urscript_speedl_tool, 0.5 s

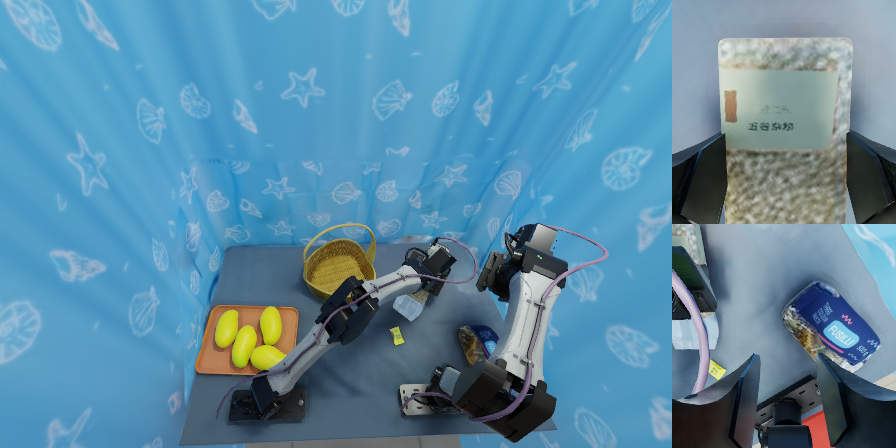R 417 657 340, 25 88 40, 84 0 -54, 46. L 305 849 483, 33 75 58, 85 4 -53, 78. Camera 893, 0 75 66, 100 -1 0

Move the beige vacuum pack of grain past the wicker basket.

speedl(in_tool([0.000, 0.000, 0.000, 0.00, 0.00, 0.00]), a=5) # right
rq_move(119) # right
speedl(in_tool([-0.074, -0.010, 0.043, 0.03, -0.11, 0.03]), a=5) # left
rq_move(145) # left
